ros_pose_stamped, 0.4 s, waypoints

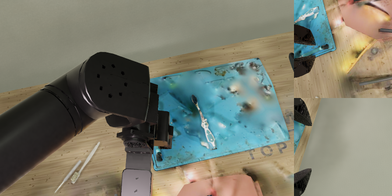R 483 -343 260, 94 24 -24, 25 -97 1, 92. L 484 -49 51, 18 -19 -97, 46 88 -8, 22. Camera 162 94 761, 52 -20 -83, -37 -93 0
right_pose: {position: {x: 0.4830, y: -0.3432, z: 0.2597}, orientation: {x: -0.782, y: -0.103, z: -0.611, w: 0.071}}
right_gripper: {position: 0.0924}
left_pose: {position: {x: 0.4838, y: -0.0488, z: 0.0512}, orientation: {x: 0.233, y: 0.964, z: -0.070, w: 0.111}}
left_gripper: {position: 0.0223}

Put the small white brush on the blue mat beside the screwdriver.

left_pose: {position: {x: 0.5270, y: 0.0907, z: 0.0411}, orientation: {x: 0.407, y: 0.912, z: -0.020, w: 0.041}}
left_gripper: {position: 0.0218}
